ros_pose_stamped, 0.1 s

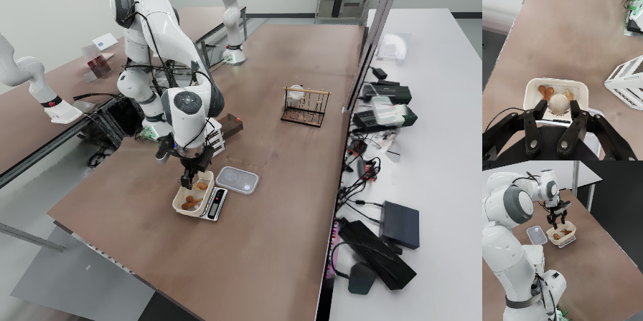R 471 -316 146, -26 -7 -96, -25 97 -1, 51. Camera 880 -602 744, -34 56 -76, 91 41 -10
pose: {position: {x: 0.4707, y: -0.3165, z: 0.1461}, orientation: {x: 0.124, y: -0.983, z: 0.020, w: 0.136}}
gripper: {position: 0.0511}

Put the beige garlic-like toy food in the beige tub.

pose: {position: {x: 0.4719, y: -0.3300, z: 0.1184}, orientation: {x: 0.090, y: -0.985, z: 0.014, w: 0.150}}
gripper: {position: 0.0117}
